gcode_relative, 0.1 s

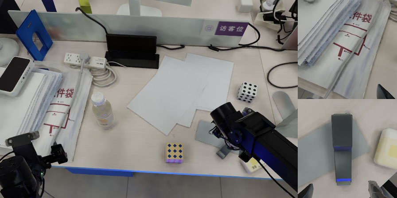R 301 -207 109, 25 -26 -93, -69 -73 2, 60. L 229 386 166, 76 27 -59, 34 -94 1, 87. Camera 43 53 842, 48 3 -88, 5 -100 0

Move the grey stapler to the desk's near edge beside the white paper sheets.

T1 G91 G1 X0.0 Y0.0 Z0.0 A0.0 B0.0 C0.0 S58.9
T2 G91 G1 X0.0 Y0.0 Z0.0 A0.0 B0.0 C0.0 S87.2
